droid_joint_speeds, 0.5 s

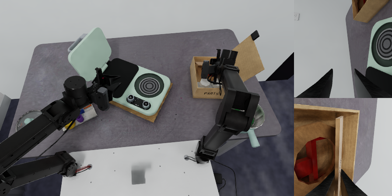R joints -20 93 64 -13 -11 -99, 436 -436 140, 74 -9 -67, 66 -9 74, 7. L joints -41 59 52 -6 8 82, 269 41 300, 61 -75 -26, -32 6 -95, 30. Camera -146 -44 865, 50 -3 -87, -9 -100 -1

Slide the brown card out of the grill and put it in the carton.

[-0.05, -0.16, -0.06, -0.35, 0.02, -0.08, 0.66, 0.00, 0.00, 0.00, 0.00, 0.00, 0.00, 0.66]
